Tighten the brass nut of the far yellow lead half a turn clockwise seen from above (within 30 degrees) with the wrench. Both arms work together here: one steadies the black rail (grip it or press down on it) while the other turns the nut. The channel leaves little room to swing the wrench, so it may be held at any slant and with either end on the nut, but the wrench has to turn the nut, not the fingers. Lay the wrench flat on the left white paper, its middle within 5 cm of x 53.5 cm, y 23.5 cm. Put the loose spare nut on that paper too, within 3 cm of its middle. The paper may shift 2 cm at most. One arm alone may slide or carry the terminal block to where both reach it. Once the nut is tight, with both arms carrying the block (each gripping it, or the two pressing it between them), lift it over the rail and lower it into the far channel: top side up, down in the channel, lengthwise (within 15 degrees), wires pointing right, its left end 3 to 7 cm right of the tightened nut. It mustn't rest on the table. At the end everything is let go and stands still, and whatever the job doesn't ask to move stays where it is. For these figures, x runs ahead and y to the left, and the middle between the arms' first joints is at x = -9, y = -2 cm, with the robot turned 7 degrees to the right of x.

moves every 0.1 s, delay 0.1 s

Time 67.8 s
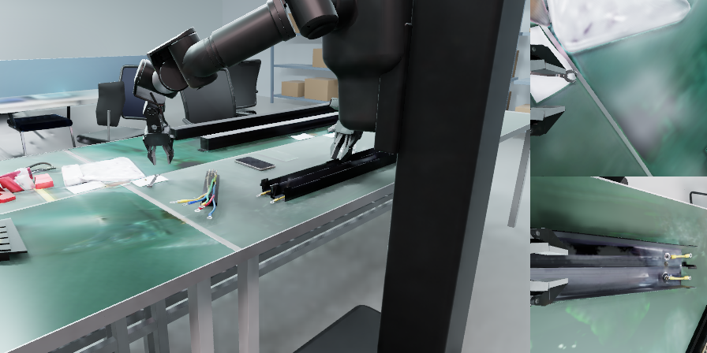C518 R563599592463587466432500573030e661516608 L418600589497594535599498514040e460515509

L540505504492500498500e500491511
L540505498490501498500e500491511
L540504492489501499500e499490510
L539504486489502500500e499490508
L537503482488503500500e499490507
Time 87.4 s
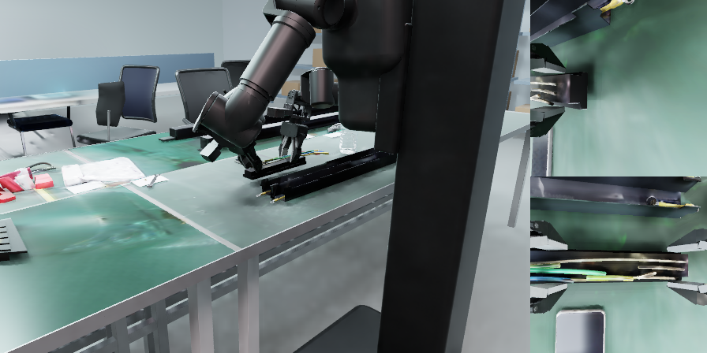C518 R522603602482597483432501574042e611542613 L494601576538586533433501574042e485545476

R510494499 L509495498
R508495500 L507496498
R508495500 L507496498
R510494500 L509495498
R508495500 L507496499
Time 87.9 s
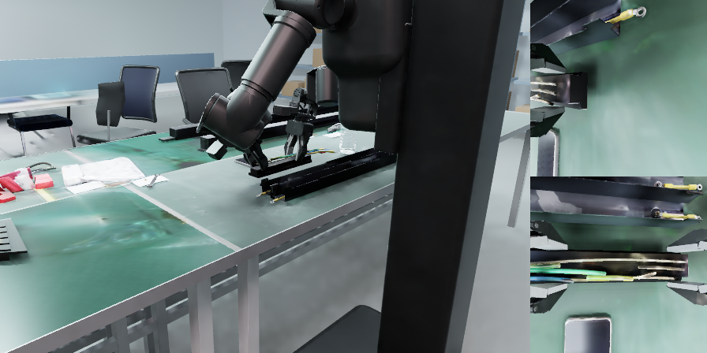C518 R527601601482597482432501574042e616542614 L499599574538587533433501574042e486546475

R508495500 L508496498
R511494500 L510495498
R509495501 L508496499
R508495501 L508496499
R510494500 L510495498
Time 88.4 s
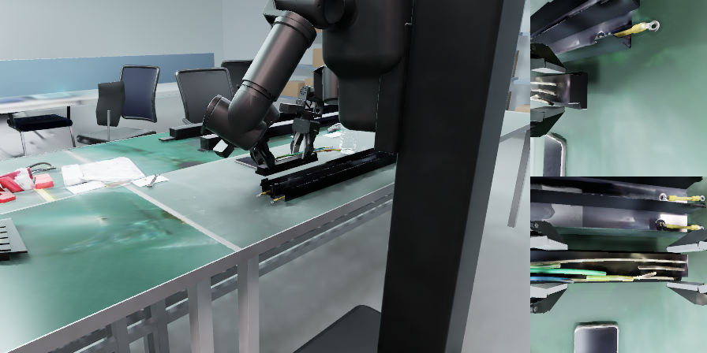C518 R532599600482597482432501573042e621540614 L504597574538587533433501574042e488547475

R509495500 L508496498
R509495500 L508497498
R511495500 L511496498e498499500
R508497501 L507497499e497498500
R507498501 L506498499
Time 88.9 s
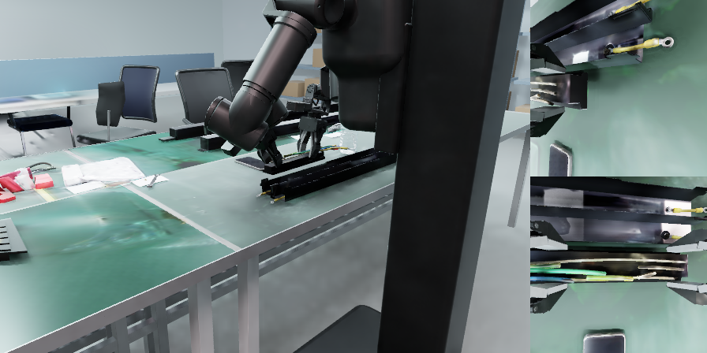C518 R538598599482597482432501573042e626539614 L509596572538587533433501574042e488547475

R509498501 L509498499
R512498501 L512499498
R513499501 L513500498
R513499500 L513500497
R512499500 L512500497
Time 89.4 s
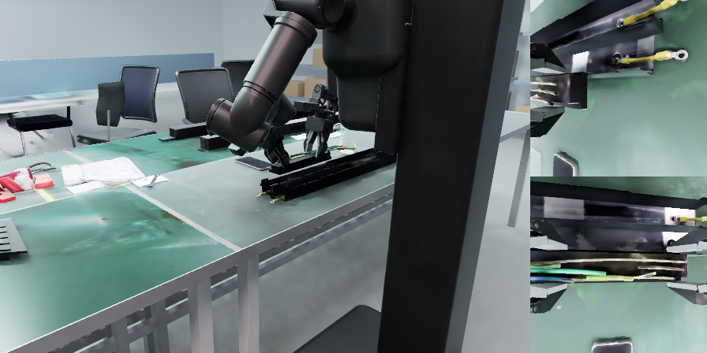C518 R544598598482597482432501573042e631537614 L515596572537587533433501574042e490548475

R507499502 L507500499
R506499502 L507500499
R507499502 L508499499
R508499502 L508500498
R507499502 L507499499
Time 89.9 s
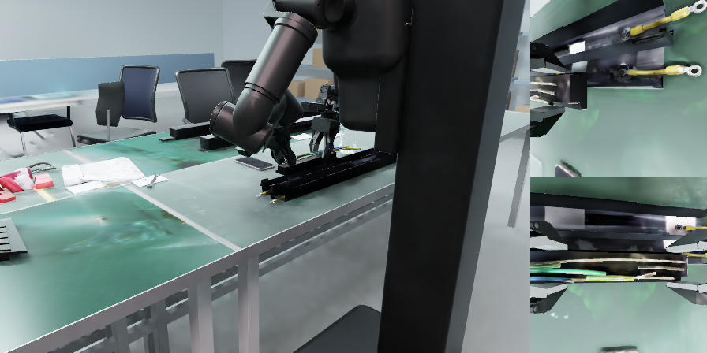C518 R549598597482597482432501573042e636535613 L520596571537587533433501574042e492549475

R506499502 L507499499
R506499503 L506500499
R505499503 L505500499
R504499503 L505499499
R504499503 L504499499
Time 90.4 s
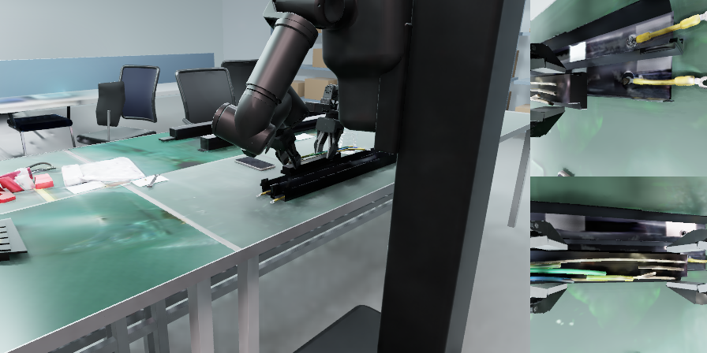C518 R552598596482597482432501573042e640534612 L524596570537587533433501574042e493550475

R504498504 L504499500
R503498504 L504499500
R502499504 L503500500
R502499503 L502500500
R501499504 L502499500
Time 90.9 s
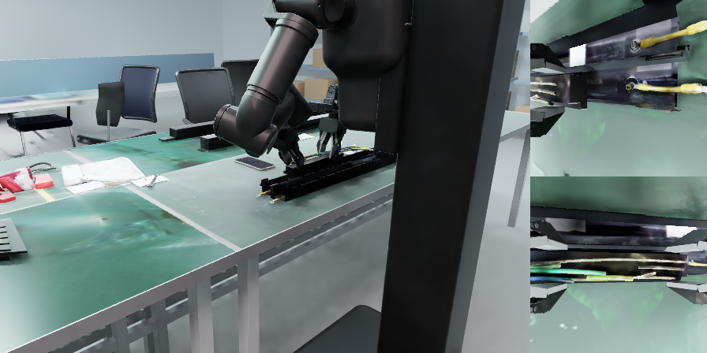C518 R555598596482597482432501573042e642532612 L526596570537587533433501574042e494550475

R501499504 L502499500
R502498504 L502499500
R502498504 L503499500
R502499503 L503499499
R502499503 L502500499
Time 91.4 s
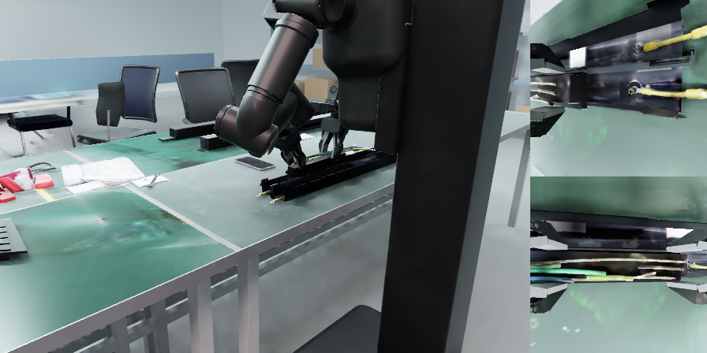C518 R556598595482597482432501573042e644531612 L528596569537587533433501574042e494550476

R502499504 L503500500
R502499504 L503499500
R502498504 L502499500
R500498504
R499499505
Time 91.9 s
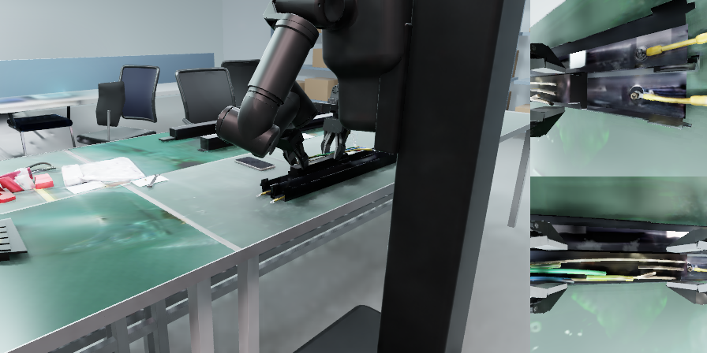C518 R558598595482597482432501573042e646530611 L530596569537587533433501574042e495551476

R498499505
R498499505
R498499504
R499499504
R499499504
R499499503
R499500503
R500500503
R500500502
R500500502
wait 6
R500501502 L500502500
R501502503 L500503501
R501504502 L501504500
R501505501 L501506499
R501506500 L501507498
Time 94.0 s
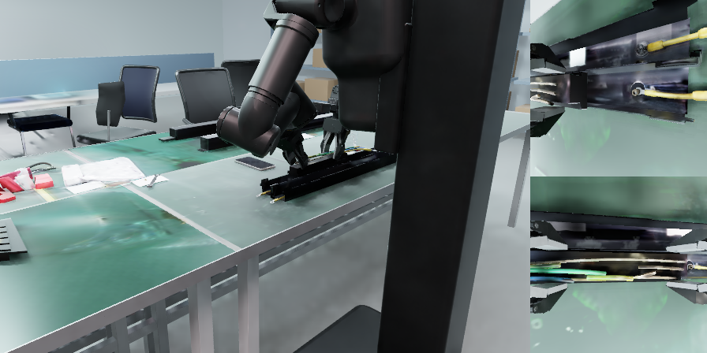C518 R558599596481597483432500573042e646530611 L529597570537587534433499574042e495551476

R501506500 L501507498
R501504500 L501505498
R501504500 L500505498
R500505500 L500505499
R500505500 L500506498
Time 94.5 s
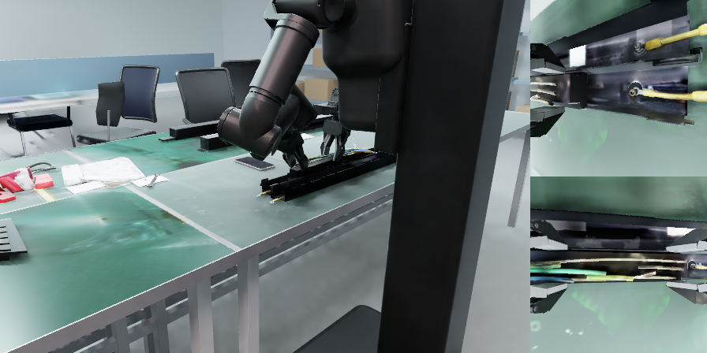C518 R558600596481597483432500573042e646531611 L529598570537587534433499574042e496551475

R501505500 L501506498
R501505500 L501506498
R501505500 L501506498
R500505500 L500505499
R501505500 L500506498
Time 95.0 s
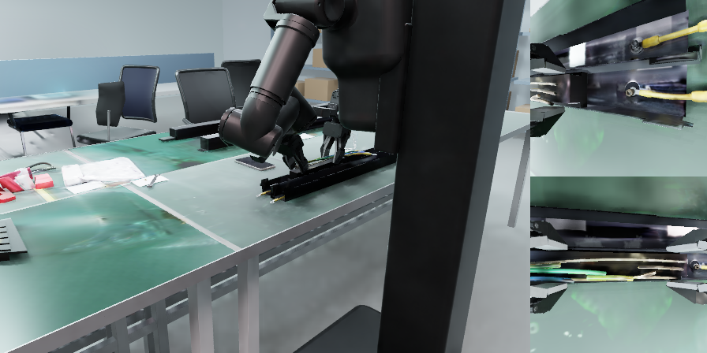C518 R558602596481597483432500573042e646531610 L529600570537587534433499574042e497551475

R501503500 L501504498
R501504500 L501504498
R500504501 L500505499
R500504500 L500505499
R501503500 L501504498
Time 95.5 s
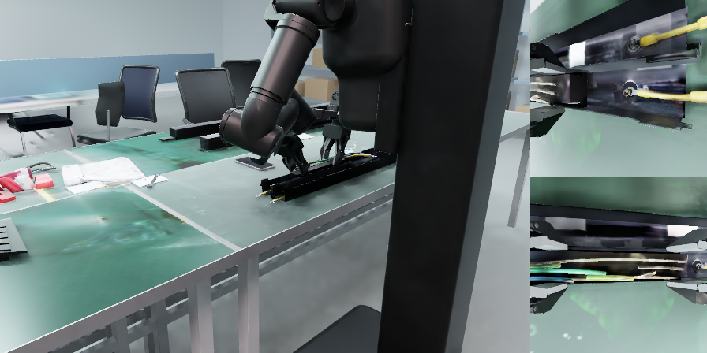C518 R558604596481597483432500573042e646531610 L529602570537587534433499574042e497551474

R501503500 L501503498
R501503500 L501503498
R501503500 L501503498
R501503500 L501503498
R501503500 L501503498
R501503500 L501502498
R501503500 L500502499
R501503500 L500502499
R501503500 L500502498
R501503500 L501502498
R501503500 L501502499
R501503500 L500502499
R501503500 L500502498
R501503500 L500502498
R501503500500500500514 L501502499500500500514
R501503500500500500507 L501502499500500500507
R501503500500500500505 L500502498499500500505
R501502495 L501501498
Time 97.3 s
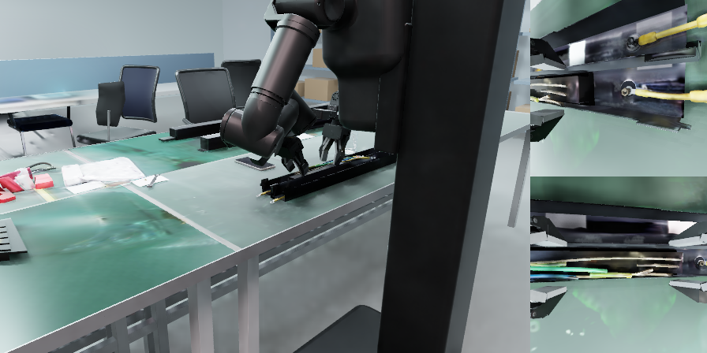C518 R557604598480597484433499574050e646531610 L529602570537587534432499574049e497551474

R501502495 L501501499
R501502495
R501496495498499499506 L501495499500501500507
R501490495498499499506 L501489499500501500507
R499485496499499501505 L502483501501501500505
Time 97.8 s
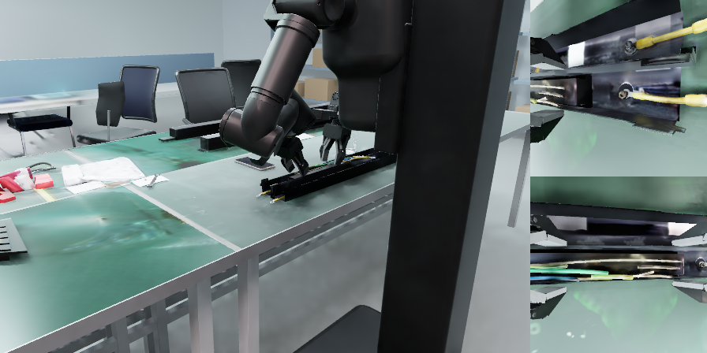C518 R558603597482597483433500574052e646531610 L529602569537587533432501574052e497551474

R498490496 L502487504
R500491497499499500505 L500488501502501500505
R502489498 L497486498501501500505
R501486499 L495483498
R501486499 L495483499
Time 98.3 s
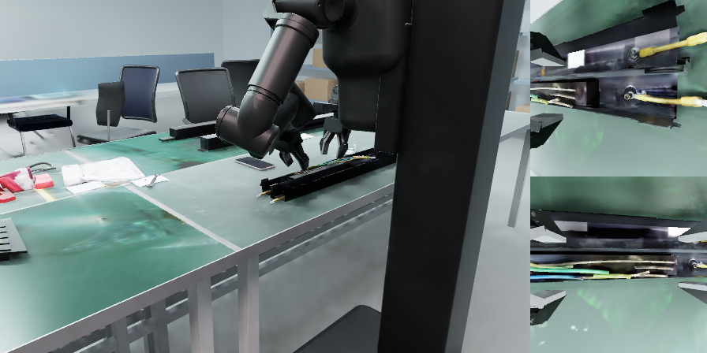C518 R559598598482597483432500574059e647529612 L528597567537587532433501574059e495550474

R501486499 L495483499
R502486499 L495483499
R501490498 L496487500
R500495496 L498492502
R500499495 L500495502
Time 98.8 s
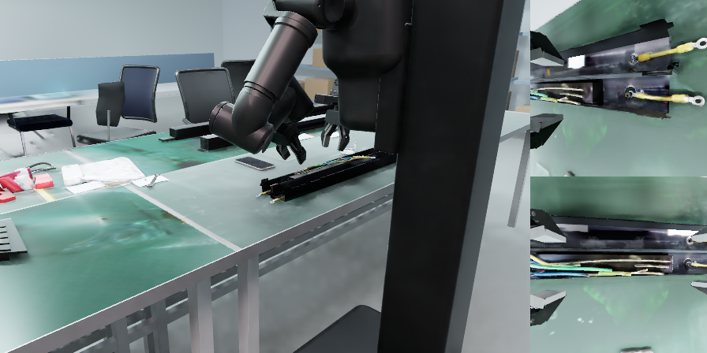C518 R560592599481597483432500574060e648526614 L526591565537587532433501574059e492548473

R500499495 L501496503
R500499495 L501496503
R499499495 L501496503
R500500497 L501497502
R499500498 L502497502
L501498501
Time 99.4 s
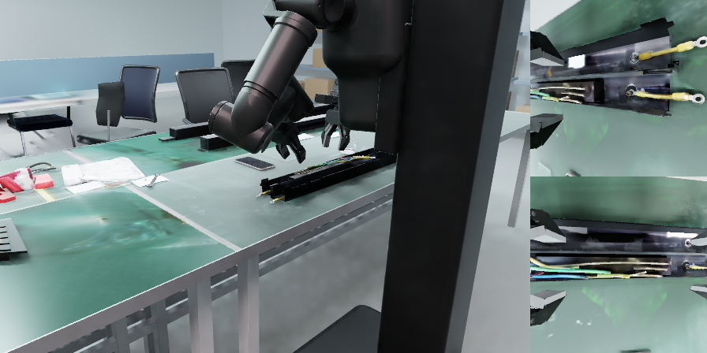C518 R560592598482597482432500573060e648526613 L525591566537587533433500574059e491548474

hold
hold
hold
hold
hold
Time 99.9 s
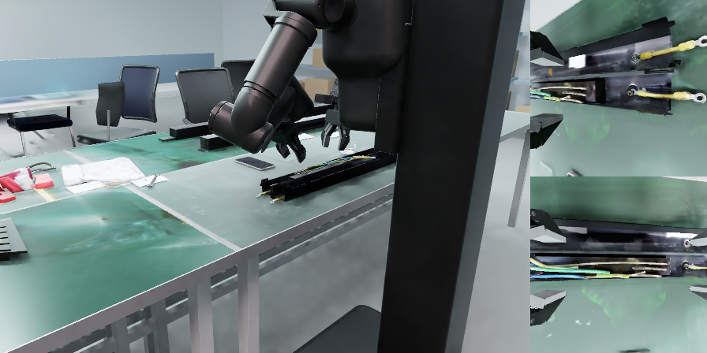C518 R560592598481597482432500573060e648526613 L525590566537587533433500574059e491548474

hold
hold
hold
hold
hold
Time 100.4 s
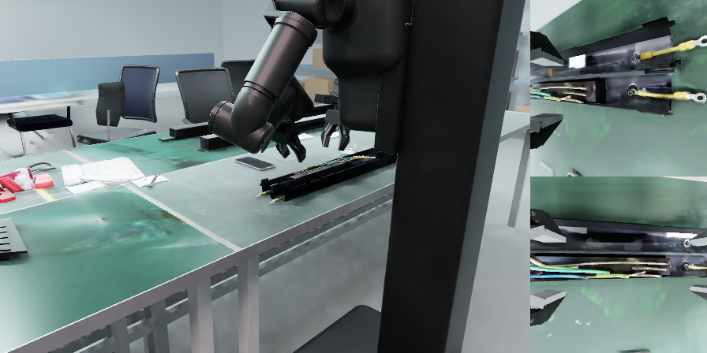C518 R560592598481597482432500573060e648526613 L526590566537587533433500574059e491548474

hold
hold
hold
